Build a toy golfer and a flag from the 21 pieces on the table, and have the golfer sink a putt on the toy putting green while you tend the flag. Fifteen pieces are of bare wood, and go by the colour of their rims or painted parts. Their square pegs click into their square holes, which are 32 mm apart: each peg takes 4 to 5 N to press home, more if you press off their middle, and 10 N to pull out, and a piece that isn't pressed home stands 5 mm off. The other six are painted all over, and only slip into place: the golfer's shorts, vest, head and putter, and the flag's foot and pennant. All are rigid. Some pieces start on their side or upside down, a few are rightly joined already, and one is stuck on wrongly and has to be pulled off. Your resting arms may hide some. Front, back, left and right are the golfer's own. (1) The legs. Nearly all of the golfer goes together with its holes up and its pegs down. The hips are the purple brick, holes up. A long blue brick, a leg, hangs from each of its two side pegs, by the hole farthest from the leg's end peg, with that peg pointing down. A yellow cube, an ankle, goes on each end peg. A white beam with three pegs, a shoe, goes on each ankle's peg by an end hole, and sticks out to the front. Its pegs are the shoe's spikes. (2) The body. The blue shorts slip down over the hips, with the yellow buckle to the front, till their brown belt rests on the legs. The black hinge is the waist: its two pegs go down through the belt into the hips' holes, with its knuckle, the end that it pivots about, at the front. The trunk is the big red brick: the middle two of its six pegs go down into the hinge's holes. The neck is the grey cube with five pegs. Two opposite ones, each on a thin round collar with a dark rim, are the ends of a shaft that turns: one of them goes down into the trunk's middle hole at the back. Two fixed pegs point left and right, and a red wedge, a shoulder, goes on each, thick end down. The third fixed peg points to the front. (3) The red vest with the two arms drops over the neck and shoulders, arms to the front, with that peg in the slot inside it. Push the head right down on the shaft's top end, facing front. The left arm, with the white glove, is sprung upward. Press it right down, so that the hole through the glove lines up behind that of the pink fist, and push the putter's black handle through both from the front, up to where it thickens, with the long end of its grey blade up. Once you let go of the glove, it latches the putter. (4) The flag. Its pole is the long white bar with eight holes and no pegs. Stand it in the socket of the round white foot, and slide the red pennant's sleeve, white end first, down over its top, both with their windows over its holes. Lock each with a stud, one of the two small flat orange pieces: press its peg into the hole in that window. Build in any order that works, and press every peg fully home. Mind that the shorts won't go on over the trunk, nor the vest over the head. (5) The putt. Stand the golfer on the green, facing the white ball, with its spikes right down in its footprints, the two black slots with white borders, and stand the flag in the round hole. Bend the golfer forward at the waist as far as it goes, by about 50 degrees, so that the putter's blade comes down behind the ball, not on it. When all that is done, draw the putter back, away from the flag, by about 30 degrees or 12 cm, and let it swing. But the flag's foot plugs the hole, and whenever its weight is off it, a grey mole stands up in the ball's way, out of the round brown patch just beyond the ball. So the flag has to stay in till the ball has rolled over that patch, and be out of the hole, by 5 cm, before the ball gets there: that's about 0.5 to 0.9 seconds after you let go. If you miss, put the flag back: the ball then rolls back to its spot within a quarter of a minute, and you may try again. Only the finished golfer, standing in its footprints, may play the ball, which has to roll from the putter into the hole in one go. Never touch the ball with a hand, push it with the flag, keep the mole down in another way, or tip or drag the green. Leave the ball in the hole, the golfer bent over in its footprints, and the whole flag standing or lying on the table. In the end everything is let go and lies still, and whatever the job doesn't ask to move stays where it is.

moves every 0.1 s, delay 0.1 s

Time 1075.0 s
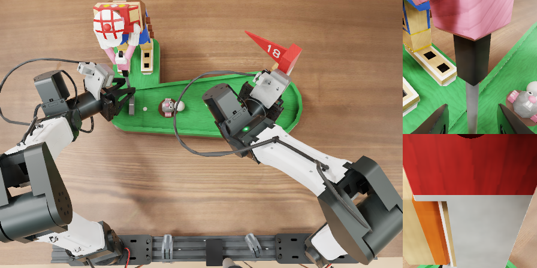C573 R545683340562524575577500436016 L454700346571538559569481430040

R497467502512503504490
R499468501511503503490
R499468501511503503490
R499468501510503503490
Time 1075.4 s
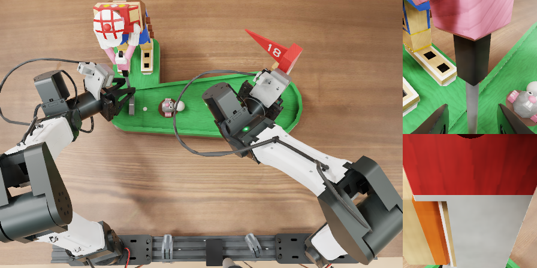C573 R545683341561524575577502436016 L454700346571538559569481430040

R499469501510504503490
R499469501511504503490
R498467502512503504490
R497466503512503504490
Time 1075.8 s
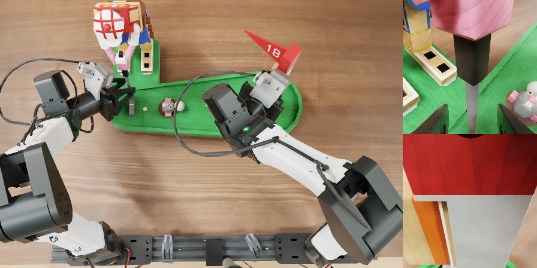C573 R545683340562524575577500436016 L454700346571538559569481430040

R498467502512503504490
R498468502512503504490
R498468502512503504490
R499468501511504503490
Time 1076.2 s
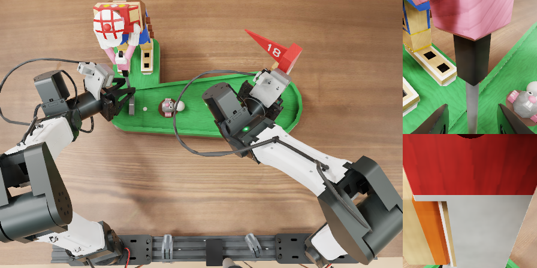C573 R545683341561524575577502437016 L454700346571538559569481430040

R499469500510504503490
R499469501511503503490
R497467503513503505490
R498467502512503504490
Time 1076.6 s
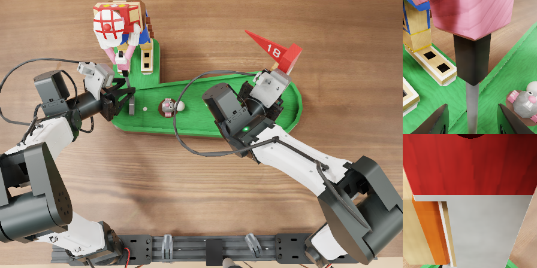C573 R545683341561524575577502436016 L454700346571538559569481430040

R499469500510503503490
R499469500510504503490
R499479501508503500490 L500499501500500500467
R497488503507503499490 L500500501500500500467
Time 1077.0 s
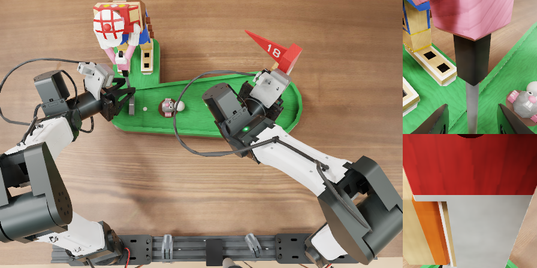C573 R545683340562524575577500436016 L454699346571538559569481430030

R496491503506503498490 L500500501500500500486
R497495502504503497490
R498491502506503498490 L490496503501502503500
R498491503506503499490 L480492505502504506500
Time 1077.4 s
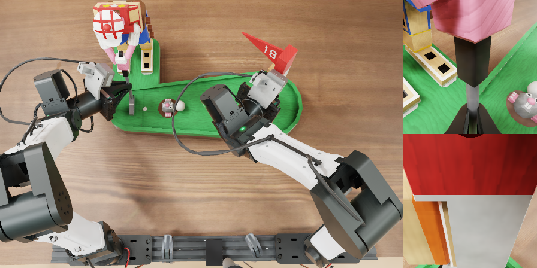C573 R544686341562523575577497436016 L454700346571538559569480430008

R498494504505503500490 L476492505504507510500
R497496504505502501490 L473494504507507513500
R496499505504501502490 L474496503507509514500
R496500504503501502490 L473497503507509515500
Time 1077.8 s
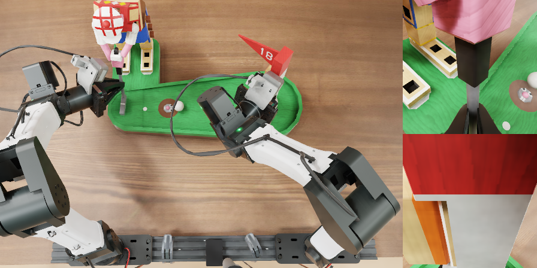C573 R544688341563522574577494436016 L448698346572546551564481426008

R497500503502500502490 L472496505508510516500
R497504503500500502490 L472497504507511516500
R497504503 L472496504507512516500
R497504503 L474496505507511515500
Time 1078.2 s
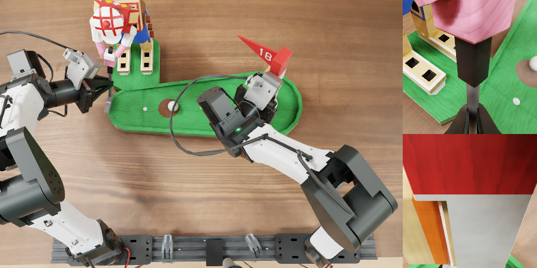C573 R544688341564521574576495436016 L440697347571555544558489420008

R496503504 L477496504507510513500
R496503504 L482497503506509511500
R496503504 L485497503505508509500
R496503504 L487497502504507507500
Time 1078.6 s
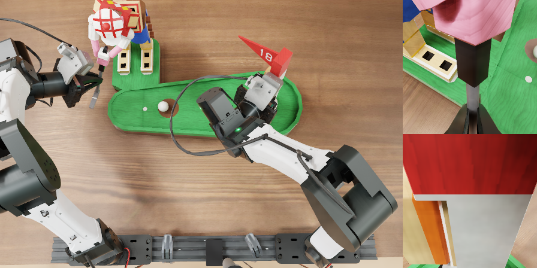C573 R544688340564521574576495436016 L435696348568562539551498414008

R496503504 L487496502503506506500
R496503504 L488496501503505505500
R496503504 L489496501503505505500
R496503504 L492497500502503503500
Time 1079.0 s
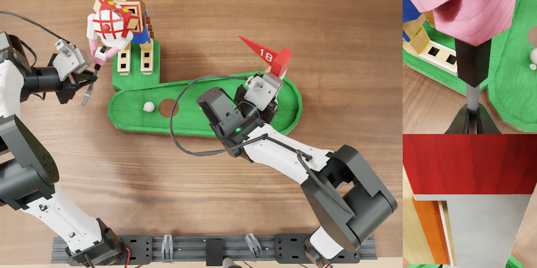C573 R544688340564521574576495436016 L432695349566566536547502412008

R496503504 L495498500502502502500
R496503504 L497499499
R496503504 L498499498
R496503504 L498499498
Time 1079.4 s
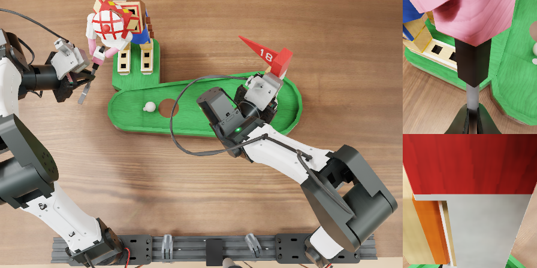C573 R544688340564521574576495435016 L431695349565567536546504411008

R496503504 L498499498
R496503504 L498499498
R496503504 L498499498
R496503504 L498499498
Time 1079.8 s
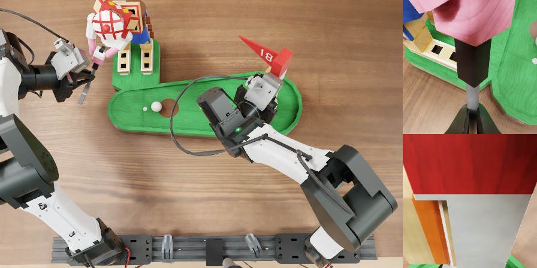C573 R544688340564521574576495435016 L431695349565567536545504411008

R495503504 L498500499
R495503504
R496503504
R495503505
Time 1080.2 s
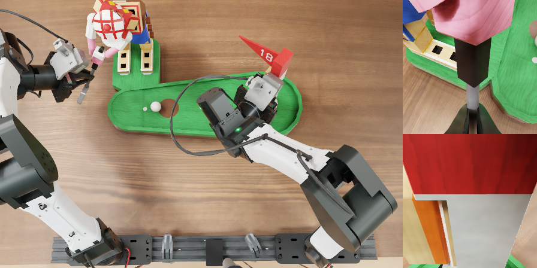C573 R544688340564521574576495435016 L431695349565567536545505411008

R495503505
R495503505
R495503505
R495503505
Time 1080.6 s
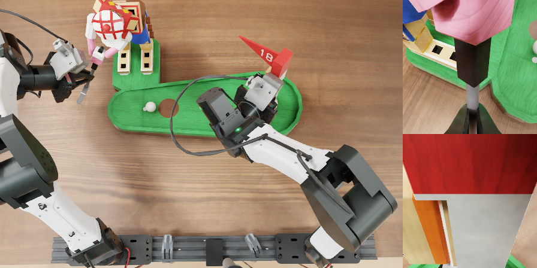C573 R544688340564521574576495435016 L430695349565566536545505411008

R495503505
R495503505
R495503505
R495503504
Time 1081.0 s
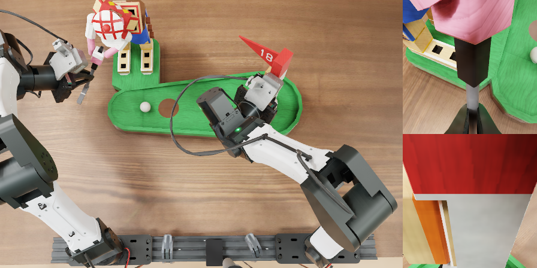C573 R544688340564521574576495435016 L430695349565566536545504411008

R495503505
R495503505
R495503505
R495503505
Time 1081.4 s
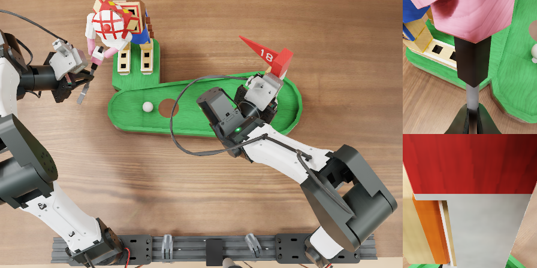C573 R544688340564521574576495435016 L430695349565566536545504411008

R495503505
R495503504
R495503505
R495503505
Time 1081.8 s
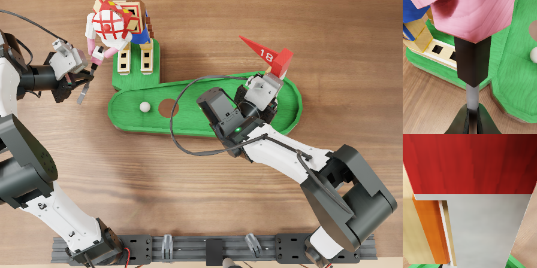C573 R544688340564521574576495435016 L430695349565566536545504411008

R495503505
R495503505
R495503505
R495503505
R495503505
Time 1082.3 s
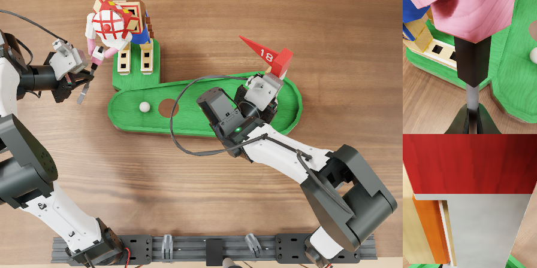C573 R544688340564521574576495435016 L430695349565566536545504411008

R495503504
R495503505
R495503505
R495503505
R496498504501499502490 L499498499500500500533
R497492504502500502490 L498497498500500500533
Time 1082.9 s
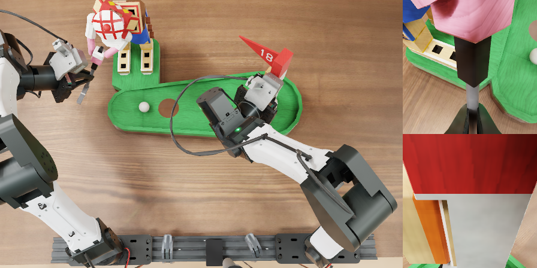C573 R544688340564521574576495435016 L430695349566566536545504411023

R498488503503501501490 L498495499500500500518
R498482503505501502490 L498493500
R500467501509502504490 L498492502
R503453499512503506490 L497492502503501501500
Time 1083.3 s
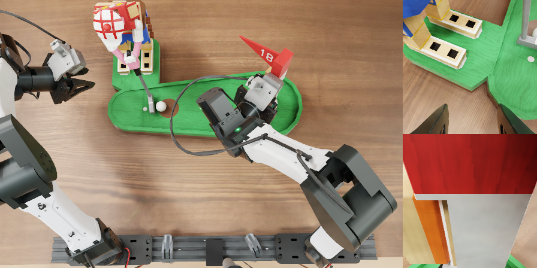C573 R544688340564521574576495435016 L430694348566567535546502411040

R504448499514503507490 L498493501503501501500
R506437497516503509490 L499493501503501501500
R508431494516503508490 L499493501503502501500
R510425492518504510490 L499492501503502501500
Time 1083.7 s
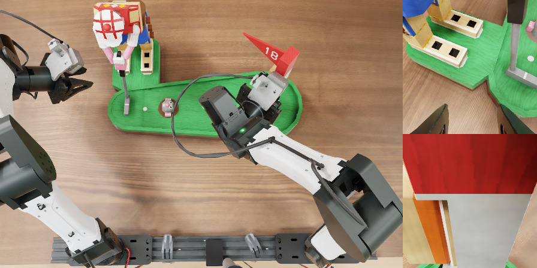C573 R545681339563521575576500435016 L429693348566567535546501411040

R508433494517504509490 L499492502503502501500
R507431495517504509490 L498492502503501501500
R508427494517504509490 L498491501503501501500
R510420492518504510490 L497490500
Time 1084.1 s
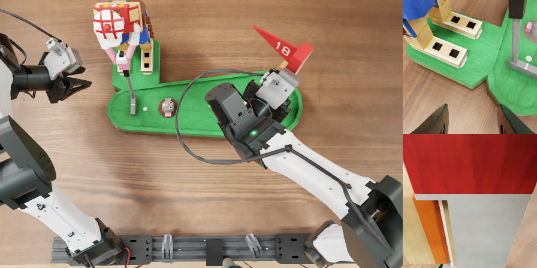C573 R547672337563520575576504435016 L428692347566567535546502411040

R508430494517504510490 L498491501503501501500
R507441496516504509490 L499492502503502501500
R507444495514504507490 L497488501503502501500
R508440494514504507490 L495485500503501501500
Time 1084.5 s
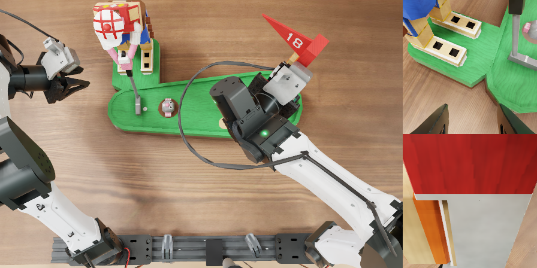C573 R548662335562519576576510436016 L428690347566567535546501411040

R509433494515504508490 L493485500504501501500
R509434493515504508490 L494486500504501501500
R509441493514504507490 L496488501504502501500
R508441494512504506490 L495483499504502501500
